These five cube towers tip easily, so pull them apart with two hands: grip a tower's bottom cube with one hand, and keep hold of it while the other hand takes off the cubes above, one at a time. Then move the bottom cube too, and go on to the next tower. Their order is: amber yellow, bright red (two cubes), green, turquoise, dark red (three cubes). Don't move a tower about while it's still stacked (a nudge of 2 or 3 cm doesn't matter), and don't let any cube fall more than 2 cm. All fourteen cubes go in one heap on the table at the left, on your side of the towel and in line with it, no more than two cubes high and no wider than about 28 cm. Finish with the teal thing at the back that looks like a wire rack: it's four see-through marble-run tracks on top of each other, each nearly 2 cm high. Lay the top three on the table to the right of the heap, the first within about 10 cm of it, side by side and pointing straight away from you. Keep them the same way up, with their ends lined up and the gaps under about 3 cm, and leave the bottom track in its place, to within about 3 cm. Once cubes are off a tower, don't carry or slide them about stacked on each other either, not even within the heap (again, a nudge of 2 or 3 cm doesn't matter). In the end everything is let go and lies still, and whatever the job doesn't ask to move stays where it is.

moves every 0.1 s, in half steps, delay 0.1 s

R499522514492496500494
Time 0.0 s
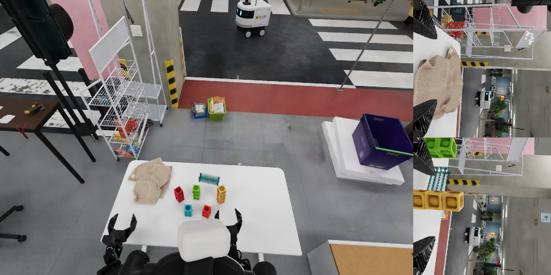C548 R531791375492497600599493508092e549769229 L383800370503503600600496497091e430771239

R501546529484492499494
R503570545472484499486e565522545
R502592555462478499488e587526564
R492588553462474497491
R489586549464474497495
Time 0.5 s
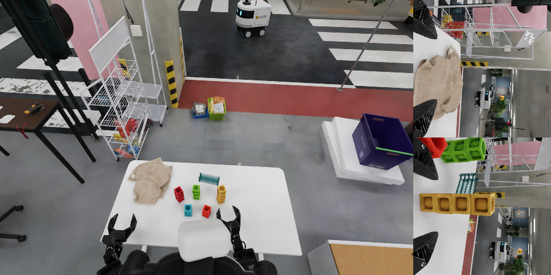C548 R530810383479522595597496522080e559773237 L383800370503503600600496497091e430771239

R495570536476484497500e554512569
R503548529488492498500e552504557
R494530511494494499500
R497510504
hold
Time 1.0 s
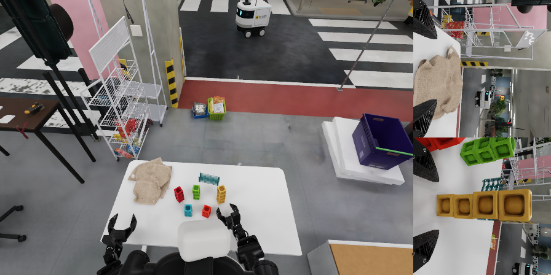C548 R529824389470537588594500533077e568776251 L383800370503503600600496497091e430771239

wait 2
R488512530500500500495 L526496505498502502500
R478524561500500500495 L551490510495506503500
R475522566500500500492e497508577 L594482518490516508500e469472459
R479518557500500500493e509502569 L616478522485522513500e450464456
R490512531500498498493 L638476523479532516500
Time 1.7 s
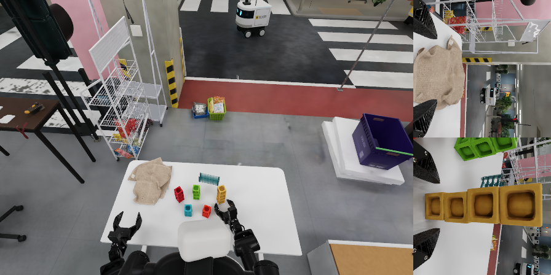C548 R525828399470537588595501533071e567777260 L394798373508509599600500492091e426768235

R496504511 L640474523476534518500
R502502502500500500489 L638468525478534518495e409470505
R500500500500500500490e523494508 L637466527478534518495e397478529
R500498498500500500485e529494508 L642470523476538520494
R501498496500500498489 L642464525480536519500
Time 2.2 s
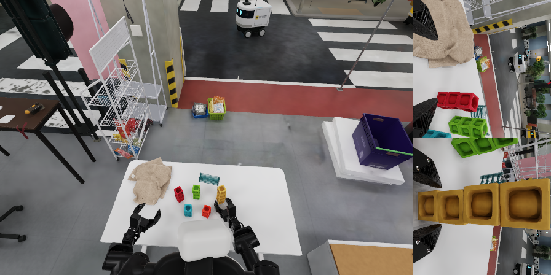C548 R525829402469538587594500533059e569777265 L427794378531535588593509463088e408762237

R499496496500500500487 L639460529482534519500
R501500494500500502491 L639462529480536519500
R503502496500500502487 L639458531480536519500
R502502498500502500490e521494506 L637458530480534519500
R502502498500502500493e523494508 L638456533482536519500
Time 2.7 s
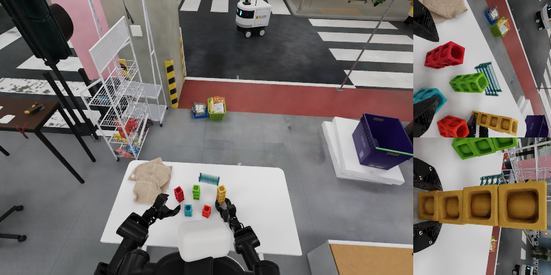C548 R524828401469537588594500533044e571776265 L460789384546559566576511436085e397765272

R500502498500500500493 L636458534482536519500
R500502498498500500493 L634462532480534519494
L625464536480532521494
L627470537475532524494e563344691
L632464544477534526500e600338668
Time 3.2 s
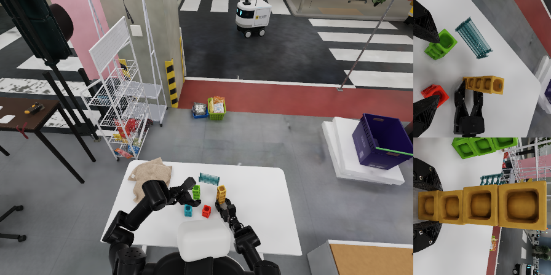C548 R524828401469537588594500533044e574776266 L493782389553576537552505415081e406751320

L621476540484526521500
L610486531489518514500
Re513496507 L576512517492510509500
Re515496507 L546524513497504506500e539458520
L517524505e511474508
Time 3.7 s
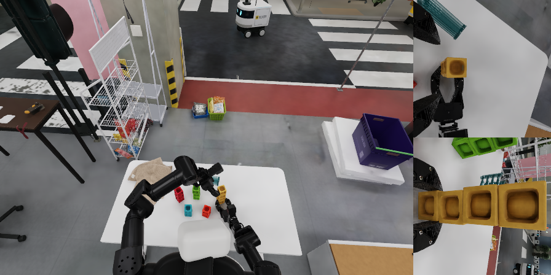C548 R525828401470538588594500533044e575775267 L520779395548586518536499407078e428726344

L498510508
hold
hold
hold
hold
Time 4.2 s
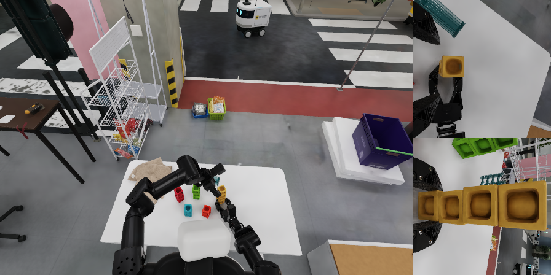C548 R525828401470538588594500533044e576775267 L521781396547586518536499407078e429724345

hold
hold
L517526509500500500487
L531554518500498500487
L532564514500498502482
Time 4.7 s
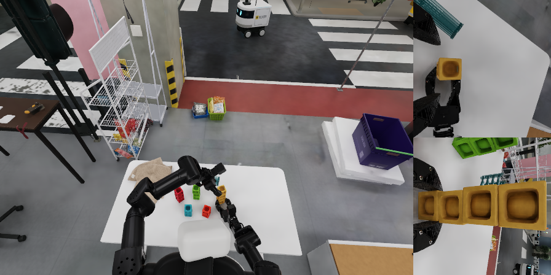C548 R525828401470538587594500533044e576775267 L523784398547586519537500407074e430724345

L527556509498498502487
L516530503498500500469e514496503
L504512499500500500474e502490502
L495502505502500502480
L498500502500500502492
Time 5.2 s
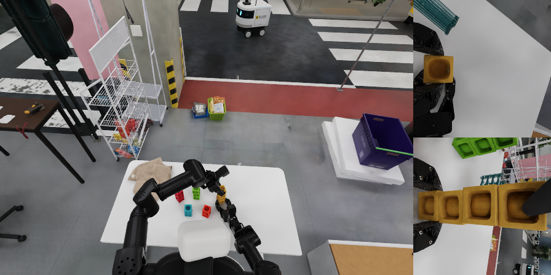C548 R525828401470538587594500533044e576775267 L528792400547586519537500407044e435725345

L500500500500500500492
L500500498500500500492
hold
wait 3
L481480492500498500490
L460460486500494500490
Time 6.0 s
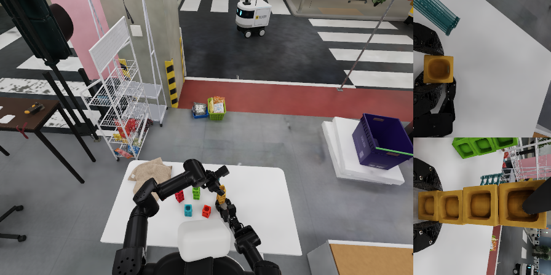C548 R525828401470538587594500533044e576775267 L527792400546587518538500407044e433725345

L417454486500484498490
L385462482500476498490
L363480482500470498490e387526462
L363488482501468496490e381516453
L352500488502466500490
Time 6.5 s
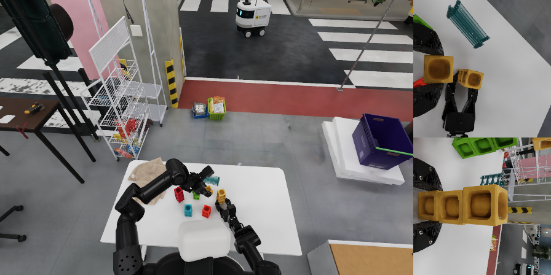C548 R525828401470538587594500533044e576775267 L502784394543587526554499416044e414729339

L352502484502466500490
L355500480500466500490
L353500480500466502490e387470419
L353504482502466502490e393462410
L351512479502466502490
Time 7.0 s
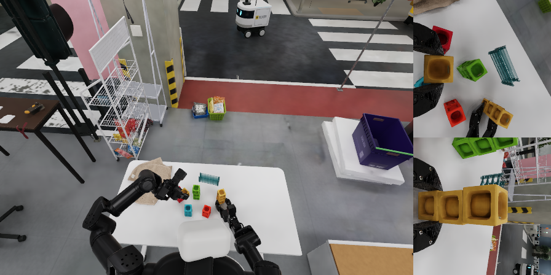C548 R525828401470538587594500533044e576775267 L466784390533586538576499436044e387728321

L354522476500466502490
L356526476500466502490
L356534476500466502490
L354538474500466502490
L355542472498466502490
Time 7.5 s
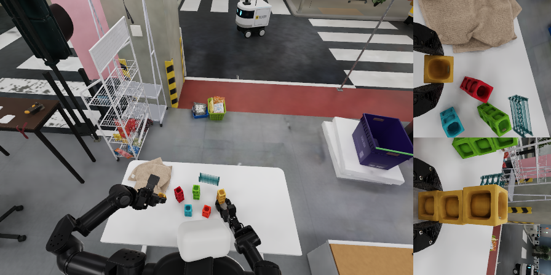C548 R525828401470538587594500533044e576775267 L431790385521586547592499461043e368715298

L355544470497468504490
L355546470497468504490
L355546470497468504490
L360562475497476504490
L370578479498486502490e501480496
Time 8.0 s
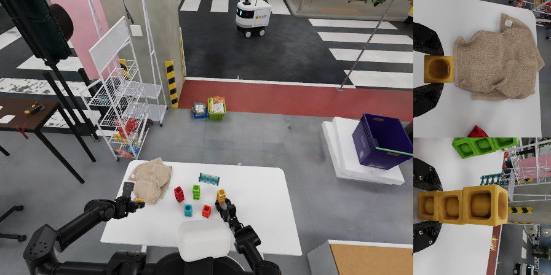C548 R525828401470538587594500533044e576775267 L397800380507586551599499488043e364700284

L404602490498492502490e501524516
L435616502
L478598510
L488572508
L497534507500500500514
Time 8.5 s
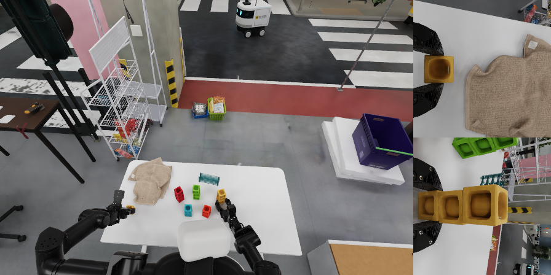C548 R525828401470538587594500533044e576775267 L379823380504586550600500492043e364707286

L498512500500500500509
L498500500500500500507
hold
hold
hold
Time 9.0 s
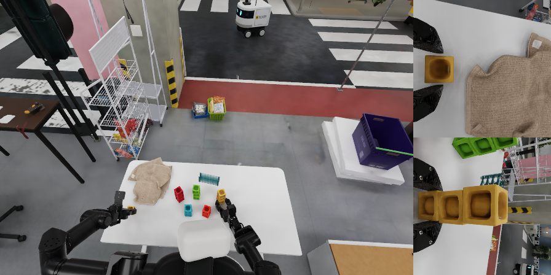C548 R525828401470538587594500533044e576775267 L379826380504587550600500492051e364709287

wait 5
L505474493500500500506
L511446484500500500506
L556432486500506500508
L598432488500510500506
L637442496502524498506
L644452501502534498500
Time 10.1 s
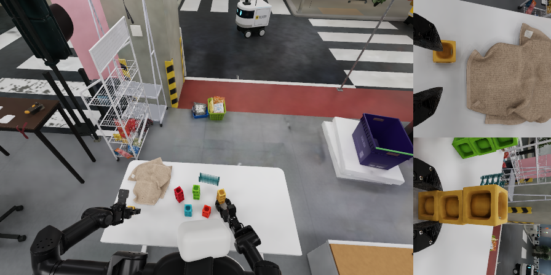C548 R525828401470538587594500533044e576775267 L392813377506587549599500488060e364703285

L648458504502536498500
L648456506502536498500
L649456506503538496500
L649454508503538496500
L650456515504538499506
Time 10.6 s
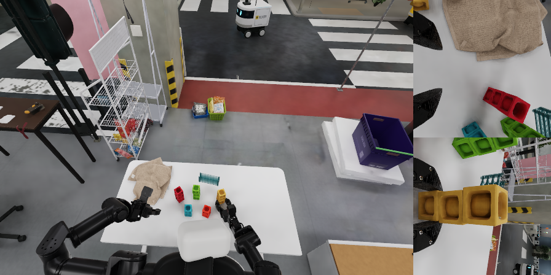C548 R525828401470538587594500533044e576775267 L427805375520588544591500458063e367713292

L653456519505538497506e557610576
L651460529503538496506e576604592
L647462541503536494500
L646466546503536496500
L645474542502536498500
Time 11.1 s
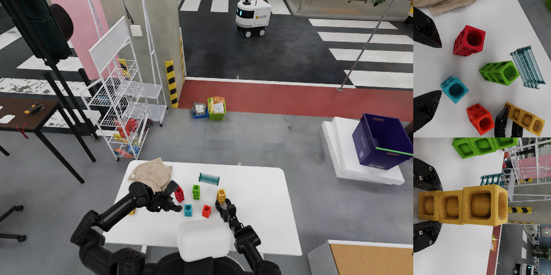C548 R525828401470538587594500533044e576775267 L462797381534587535572500430069e382734312

L644474544502536498500
L643474542500538498500e598466596
L641474541500538500506e595444590
L634478542502536502506
L631486538502530502506
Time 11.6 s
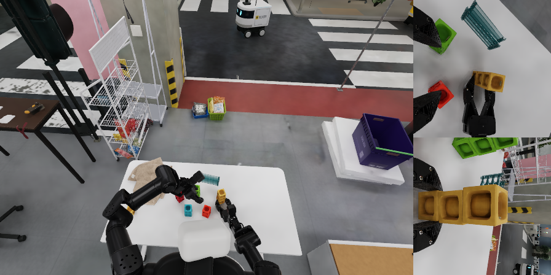C548 R525828401470538587594500533044e576775267 L498791391545586522545499411072e407731335

L625492536502524502500
L589512525502514502500
L556526517502506502500
L521524506
L510508502
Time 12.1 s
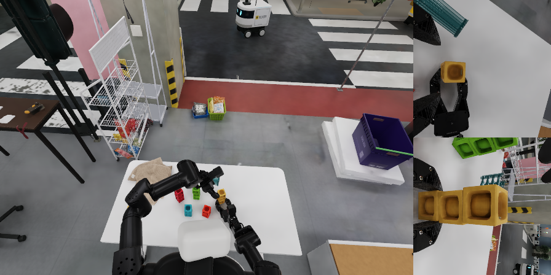C548 R525828401470538587594500533044e576775267 L520792398547587516532500405076e427724345

hold
hold
hold
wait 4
L516526503500502500489
L534554504500504500489
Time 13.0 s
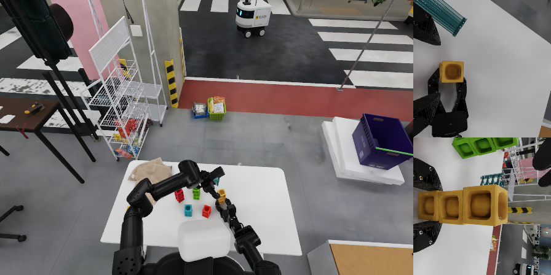C548 R525828401470538587594500533044e576775267 L522793399547587516532500405075e429725345

L535566499498504500483
L529558497498502500488
L512532500498500502470
L505512497498500502474
L500500500500500500480
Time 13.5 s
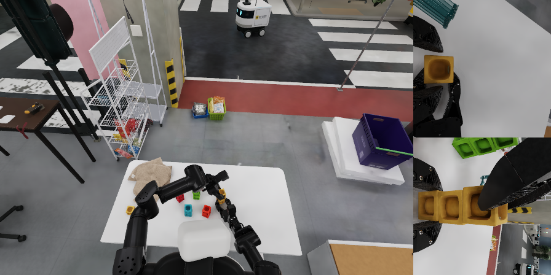C548 R525828401470538587594500533044e576775267 L528804399548587514530500404049e435728345

L498500500500500500492
L498500500500500500492
L500500500500500500492
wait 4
L487476495500498500477
L475450491500494500490
L440428486502484498490
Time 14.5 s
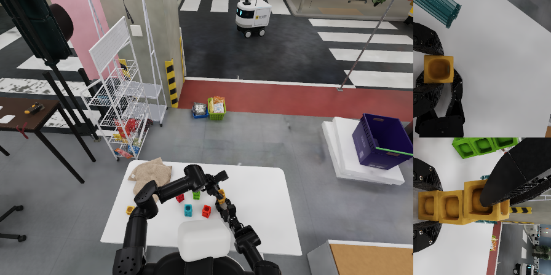C548 R525828401470538587594500533044e576775267 L526802398547587515531499405044e432728344

L412424479502478498490
L383448471500472498490
L376468468501470496490
L366488464498468498490e391532442
L368492466500466498490e386510437
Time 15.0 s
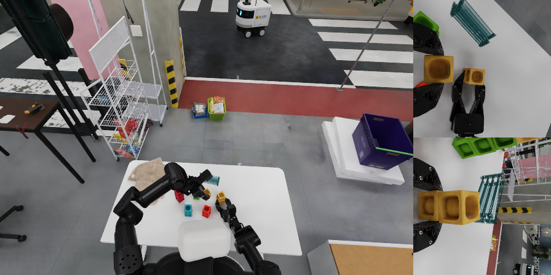C548 R525828401470538587594500533044e576775267 L500789391543587525551500414044e412733337

L361494471502466500490
L360496465500466500490
L360496465500466500490
L361500463500466500490
L361504461500466502490e399442391
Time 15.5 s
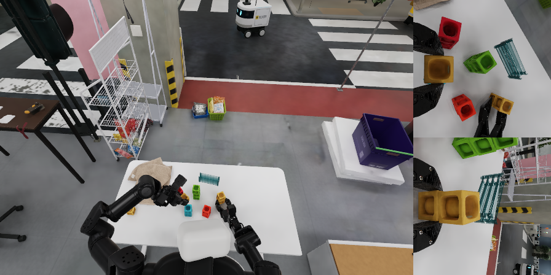C548 R525828401470538587594500533044e576775267 L467788382534586537574499433044e385731317

L361510461500468502490e410422387
L361520459500468502490
L359526459499466504490
L360532455497468504490
L358536454497468504490
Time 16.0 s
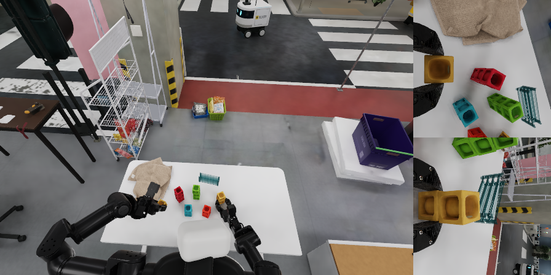C548 R525828401470538587594500533044e576775267 L433791374523586546591499458043e366709291

L357542450497466506490
L357542448495466503490
L361542449496470501490e514420468
L357542452497470504490e514440478
L366562464495478503490
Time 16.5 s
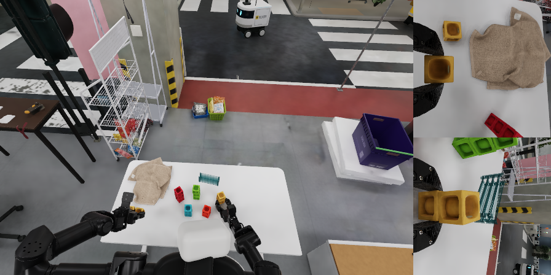C548 R525828401470538587594500533044e576775267 L400799365509586551599499484043e365685278

L378580478496488501490
L415598506498494502490
L448610525
L486590530
L493562527
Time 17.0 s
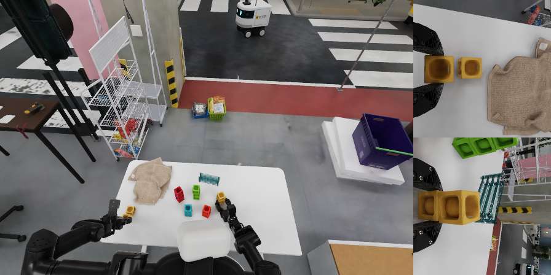C548 R525828401470538587594500533044e576775267 L379820365504587549600500492043e364693281

L497528518502498500514
L498508508500498500509
L500500502500500500507
hold
L497498504
